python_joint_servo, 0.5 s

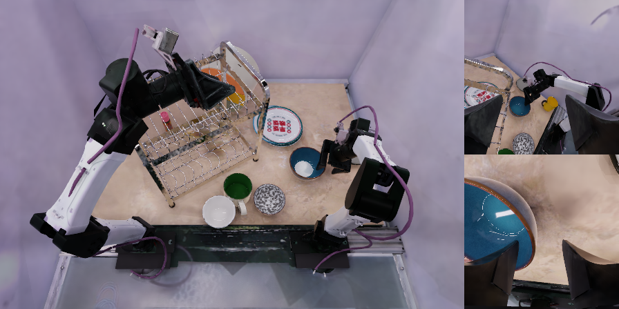R joints -20 90 57 -44 -13 -7, 272 -365 60, 27 15 -95, -17 -97 -20, 59. L joints -33 73 98 -20 26 -31, 254 32 530, 51 -85 9, -78 -42 47, 88. Camera -172 8 955, 49 0 -87, 0 -100 0
right.servo_j([-0.349, 1.579, 0.988, -0.764, -0.230, -0.122])
right.gripper.move(0.059)
left.servo_j([-0.570, 1.282, 1.717, -0.341, 0.462, -0.538])
left.gripper.move(0.088)

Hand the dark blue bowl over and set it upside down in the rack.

right.servo_j([-0.337, 1.610, 0.964, -0.713, -0.253, -0.092])
right.gripper.move(0.058)
